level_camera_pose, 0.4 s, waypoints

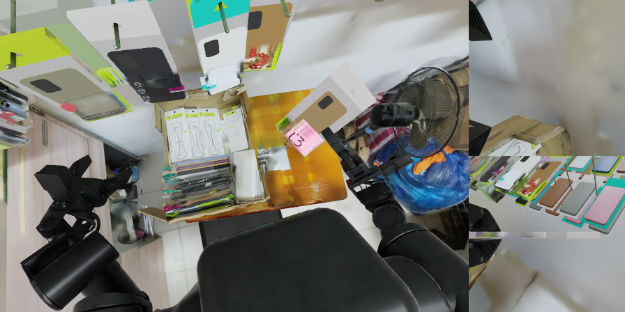R 265 607 201, -67 -30 68, 25 77 58, 8. L -359 634 138, 2 59 81, 100 3 -4, 103. Camera 813, 0 98 21, 100 0 0
R566652300433470568525577558008 L410658284502559581600503496103

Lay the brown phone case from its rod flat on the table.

R560668311457490590524595522000
